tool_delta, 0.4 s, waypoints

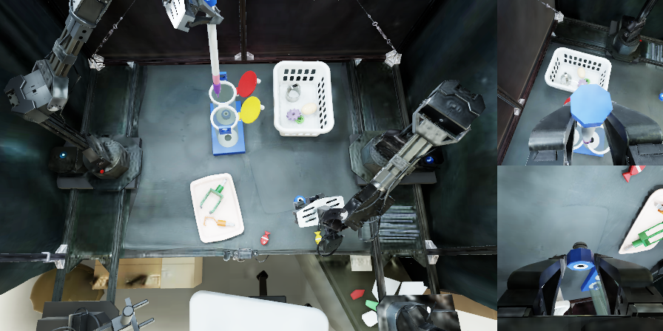R 157 889 152, -36 88 31, -91 -25 -34, 33. L -71 515 495, 79 59 16, 26 -10 -96, 14. Camera 1021, 0 96 29, 100 0 0

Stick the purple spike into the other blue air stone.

R482558493484514505467 L498483503489491487486
